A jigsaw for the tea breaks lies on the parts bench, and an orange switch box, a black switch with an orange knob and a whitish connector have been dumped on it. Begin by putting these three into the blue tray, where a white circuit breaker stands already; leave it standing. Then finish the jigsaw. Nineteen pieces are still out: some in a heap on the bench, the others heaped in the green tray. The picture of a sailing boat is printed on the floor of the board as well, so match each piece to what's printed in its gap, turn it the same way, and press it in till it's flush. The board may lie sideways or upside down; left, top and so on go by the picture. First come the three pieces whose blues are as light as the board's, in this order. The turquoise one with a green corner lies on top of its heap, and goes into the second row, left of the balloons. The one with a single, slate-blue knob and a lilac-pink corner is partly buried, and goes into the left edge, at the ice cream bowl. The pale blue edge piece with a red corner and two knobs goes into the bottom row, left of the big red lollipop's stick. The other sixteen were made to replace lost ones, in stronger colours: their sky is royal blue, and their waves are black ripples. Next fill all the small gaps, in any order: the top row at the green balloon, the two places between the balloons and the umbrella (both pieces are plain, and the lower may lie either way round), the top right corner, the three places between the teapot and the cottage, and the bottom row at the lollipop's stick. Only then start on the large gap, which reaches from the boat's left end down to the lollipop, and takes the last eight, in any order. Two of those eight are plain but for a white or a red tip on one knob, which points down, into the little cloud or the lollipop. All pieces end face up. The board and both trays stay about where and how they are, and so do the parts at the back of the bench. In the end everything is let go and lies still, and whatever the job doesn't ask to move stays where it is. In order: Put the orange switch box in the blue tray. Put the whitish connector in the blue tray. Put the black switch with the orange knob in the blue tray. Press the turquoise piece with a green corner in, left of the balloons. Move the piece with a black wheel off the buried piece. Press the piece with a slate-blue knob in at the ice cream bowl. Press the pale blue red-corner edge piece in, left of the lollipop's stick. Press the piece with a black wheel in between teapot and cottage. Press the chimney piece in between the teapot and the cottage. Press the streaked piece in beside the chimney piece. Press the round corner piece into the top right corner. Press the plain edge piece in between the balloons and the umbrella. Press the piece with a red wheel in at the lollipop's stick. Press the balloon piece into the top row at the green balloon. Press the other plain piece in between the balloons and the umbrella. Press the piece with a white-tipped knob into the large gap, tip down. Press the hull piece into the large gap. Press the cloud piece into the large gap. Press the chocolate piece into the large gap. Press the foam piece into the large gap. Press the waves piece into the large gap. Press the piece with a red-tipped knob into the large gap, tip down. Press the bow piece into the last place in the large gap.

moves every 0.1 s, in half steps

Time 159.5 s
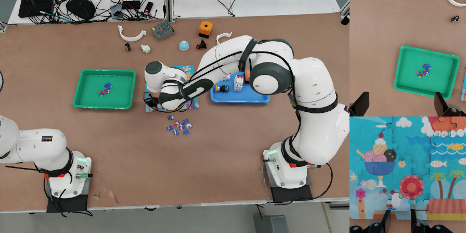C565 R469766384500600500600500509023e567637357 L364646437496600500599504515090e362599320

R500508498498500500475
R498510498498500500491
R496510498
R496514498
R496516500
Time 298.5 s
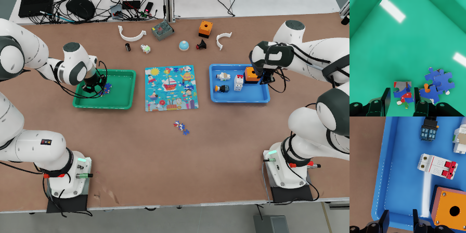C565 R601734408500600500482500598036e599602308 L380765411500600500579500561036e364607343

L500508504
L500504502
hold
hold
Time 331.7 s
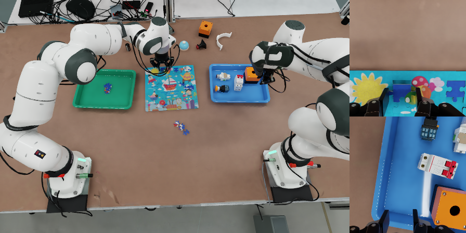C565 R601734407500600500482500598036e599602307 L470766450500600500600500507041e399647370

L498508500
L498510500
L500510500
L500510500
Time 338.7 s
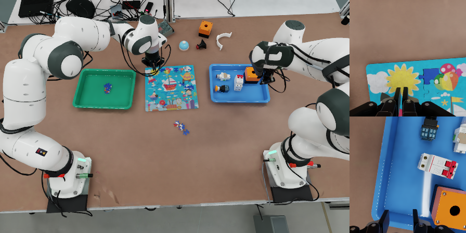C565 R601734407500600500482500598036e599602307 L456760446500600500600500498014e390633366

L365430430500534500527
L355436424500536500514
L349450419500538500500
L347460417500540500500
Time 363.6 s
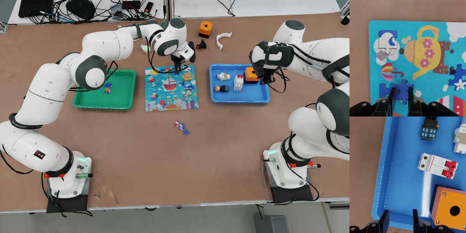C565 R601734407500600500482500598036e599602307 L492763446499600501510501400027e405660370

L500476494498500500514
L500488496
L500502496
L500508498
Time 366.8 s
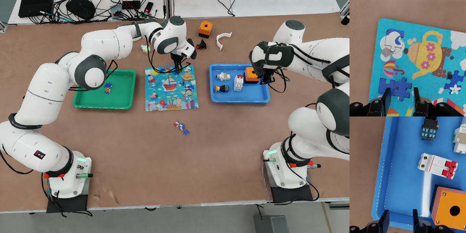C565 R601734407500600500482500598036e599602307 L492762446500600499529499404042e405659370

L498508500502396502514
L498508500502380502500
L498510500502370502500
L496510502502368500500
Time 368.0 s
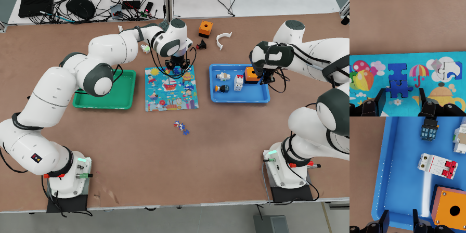C565 R601734407500600500482500598036e599602307 L493765445500600499600500503050e410660367

L494502504502490500500
L494502504502492500500
L494502502502494500500
L494502500
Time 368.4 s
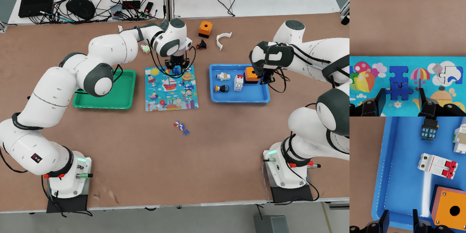C565 R601734407500600500482500598036e599602307 L492766446501600500600499507050e410660367

L496502496
L496502494
L496498496
L496496496
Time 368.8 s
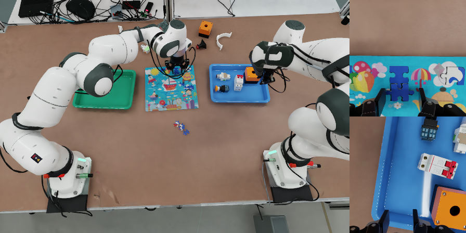C565 R601734407500600500482500598036e599602307 L492767446501600500600499508050e410660367

L496494498
L496494498
L496494498
L498494498
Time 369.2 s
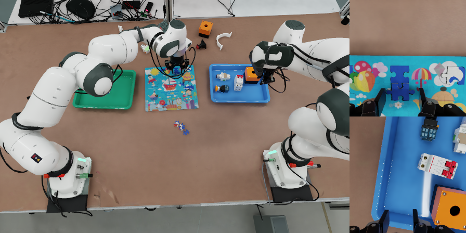C565 R601734407500600500482500598036e599602307 L492766446500600500600500508050e410659366

L498496498
hold
hold
hold
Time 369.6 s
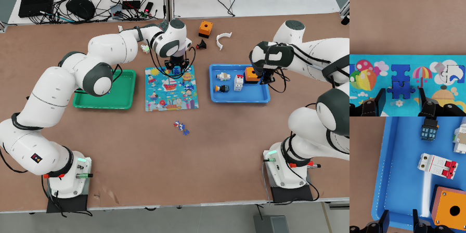C565 R601734407500600500482500598036e599602307 L492766445500600500600500507050e410658366

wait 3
L500502504
L498504504
L498506506500502500500
L498508506
L500508506
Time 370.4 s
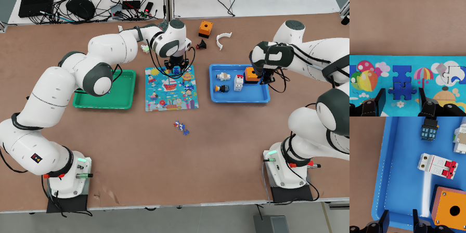C565 R601734407500600500482500598036e599602307 L491766446500600500600500508050e410658366

L500510506
L502512504
L502514504
L502516502
L502516502
L502516504
L502516504
L504514504
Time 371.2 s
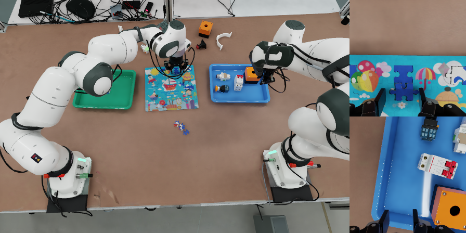C565 R601734407500600500482500598036e599602307 L491767445500600500600500508050e410658366

L504514504
L504512504
L504512504
L504512506
L504512506
L504510506
L504508506
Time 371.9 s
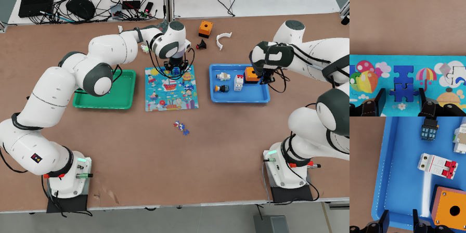C565 R601734407500600500482500598036e599602307 L490768445500600500600500508050e410659367

L504504506
L506500506
L506500504
L504500504
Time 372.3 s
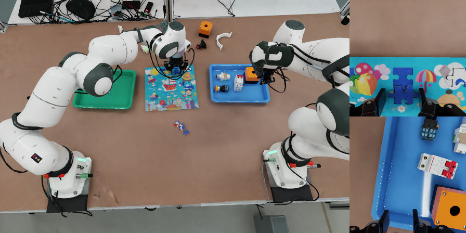C565 R601734407500600500482500598036e599602307 L491768446500600500600500507050e410660367

hold
hold
hold
hold
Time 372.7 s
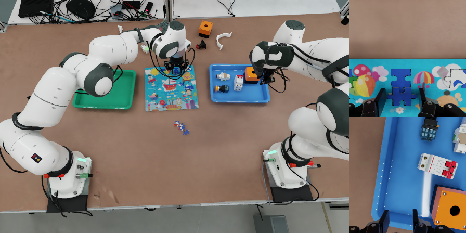C565 R601734407500600500482500598036e599602307 L491768446501600500600499507050e410660367

hold
hold
L498500498
hold
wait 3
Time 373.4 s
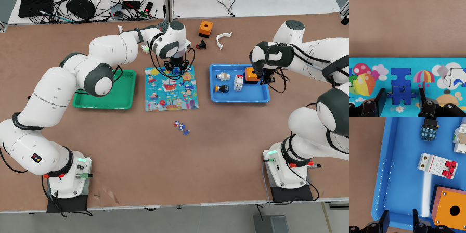C565 R601734407500600500482500598036e599602307 L491768446500600500600500507050e410660367

hold
L498498500
L498498500500500500482
L498498500500500500482
L498496500500500500483
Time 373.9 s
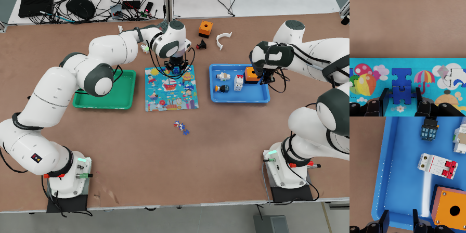C565 R601734407500600500482500598036e599602307 L491768446500600500600500507041e410660367

L500498498500500500491
L500494498500500500491
L500490498500500500491
L500486498
L500482498
L498478498
L498476498
L496478500
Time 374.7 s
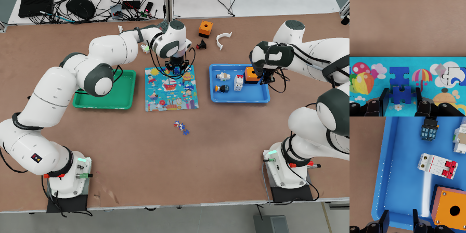C565 R601734407500600500482500598036e599602307 L492768446501600499600499507041e410660367

L494478498
L494480498
L494482498
L494482498
L494482498
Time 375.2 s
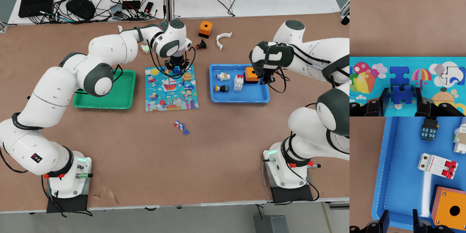C565 R601734407500600500482500598036e599602307 L492766446501600500600499507041e410660367

L494488498
L494494496
L494502496
L494506494
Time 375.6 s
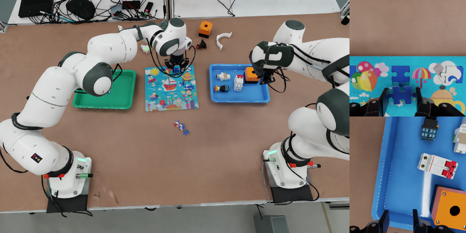C565 R601734407500600500482500598036e599602307 L492765446500600499600500507041e410659367

L496506496
hold
hold
L504498504
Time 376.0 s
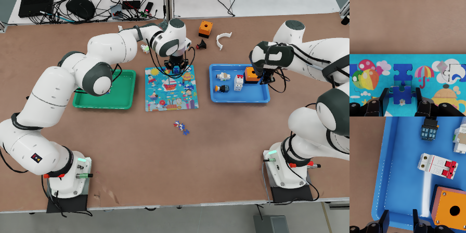C565 R601734407500600500482500598036e599602307 L491765445500600499600500507041e410658367

L504498504
L504500504
hold
hold
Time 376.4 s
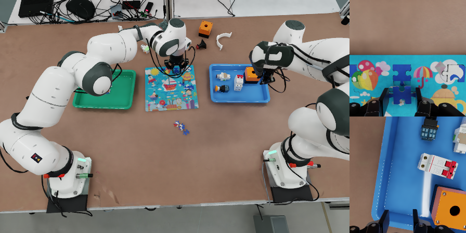C565 R601734407500600500482500598036e599602307 L491765445500600499600500507041e410658367

hold
hold
L500504500500502500490
L500508500
L498510498500504500490
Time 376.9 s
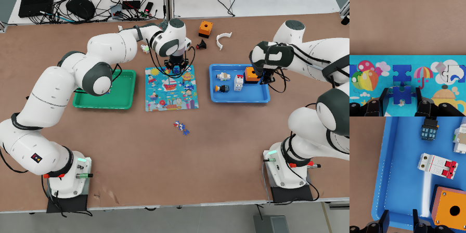C565 R601734407500600500482500598036e599602307 L491765445500600499600500507041e410658367

L498514500
L498514500
L500512502
L500510502
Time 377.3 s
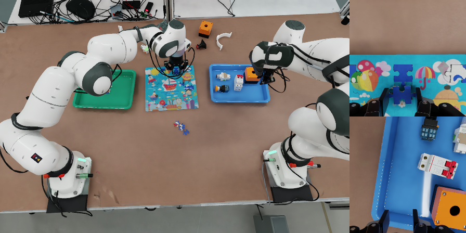C565 R601734407500600500482500598036e599602307 L491767445500600499600500506041e410658367

L502510502
L502508504
L502508504
L502506504
L502506504
L504506504
L504506504
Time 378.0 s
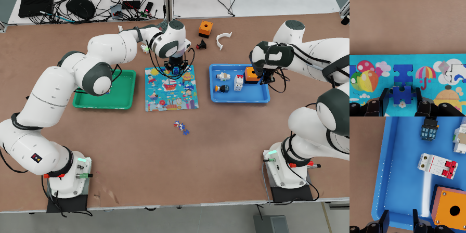C565 R601734407500600500482500598036e599602307 L491767445500600499600500505041e410658367

L504506504
L504504504
L504502504
L504500504
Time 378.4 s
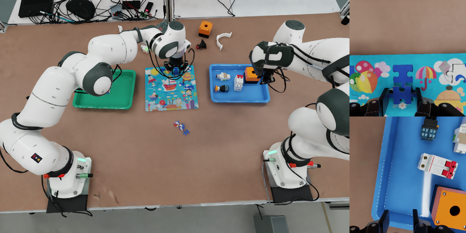C565 R601734407500600500482500598036e599602307 L491768445500600499600500505041e410659367

L504498504
L502498504
hold
hold
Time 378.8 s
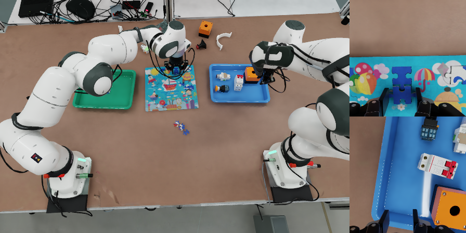C565 R601734407500600500482500598036e599602307 L491768446501600500600500505041e410659367

hold
hold
hold
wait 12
L500500500500502500514
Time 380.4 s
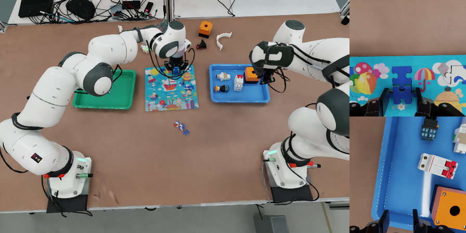C565 R601734407500600500482500598036e599602307 L491768445500600499600500505041e410659367

L500500500500502500507
L500500500500502500507
hold
hold
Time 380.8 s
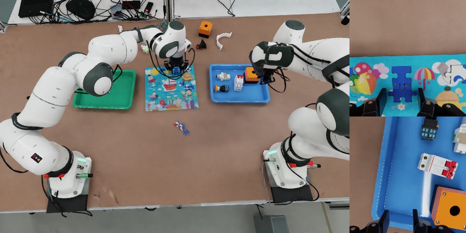C565 R601734407500600500482500598036e599602307 L491768445500600499600500504047e410659367

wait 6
L500496500
L500492500
L500490500
L500488500
L498488498
L498488498
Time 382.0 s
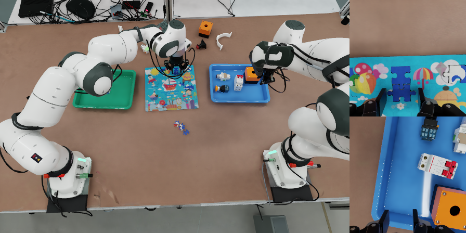C565 R601734407500600500482500598036e599602307 L491767446501600499600500504047e410659367

L496490498500500502460
L496492498500500502460
L496494498500500502460
L498498498500500500477
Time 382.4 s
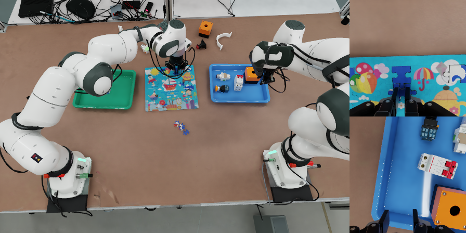C565 R601734407500600500482500598036e599602307 L491767446500600499600500504010e410659367

L498502498500500500494
L498504498
L498506498
L498510498
L498510498
L500512498
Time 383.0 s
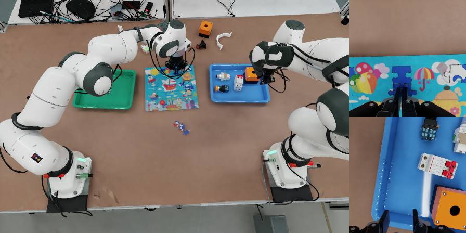C565 R601734407500600500482500598036e599602307 L491767445500600499600500504006e410660367

L500510498
L500508500
L500504500
hold
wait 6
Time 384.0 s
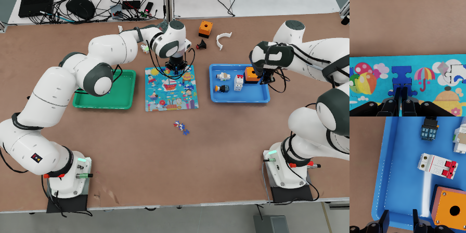C565 R601734407500600500482500598036e599602307 L491768445500600499600500504006e410660367

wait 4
L500496500
L500490500
L498486500
L498484500
L490480498
L482474495500502500494
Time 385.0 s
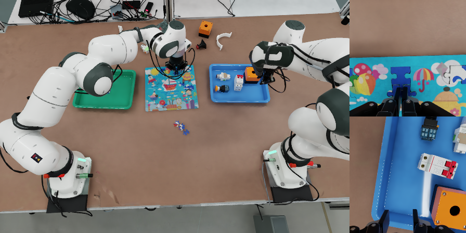C565 R601734407500600500482500598036e599602307 L491768446501600499600499504006e410659367

L462464490500506502514
L445454486500510502500
L421444479500512502500
L401438472500516502491
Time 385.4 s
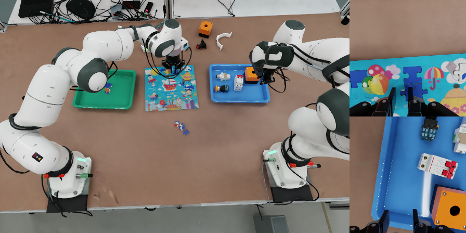C565 R601734407500600500482500598036e599602307 L485765446501600500600499499020e406652367

L378434463500520502530
L362432454498522502530
L344432445498526502540
L332434441498528502527
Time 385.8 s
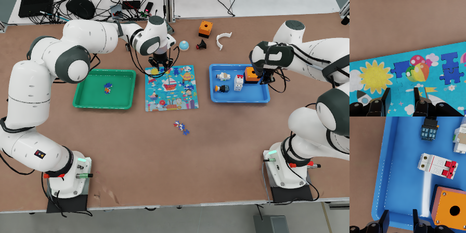C565 R601734407500600500482500598036e599602307 L467758443501600500599499487042e395636365

L323440438500530502514
L317446436500530502500
L315458436500530502500
L317468436500530502500
